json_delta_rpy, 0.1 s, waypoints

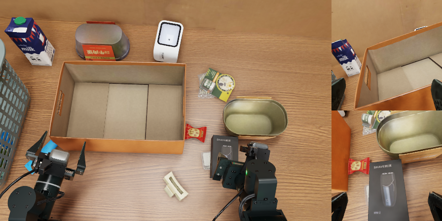R 232 -229 146, 71 6 -70, -8 -98 -16, 94. L 242 230 189, 99 -13 -10, -15 -95 -28, 94. Camera 64 -44 923, 36 2 -93, 6 -100 0

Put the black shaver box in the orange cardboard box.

{"right": {"position": {"x": 5.1, "y": 5.0, "z": 4.1}, "rotation": {"roll": -3.3, "pitch": 8.1, "yaw": 1.8}}}
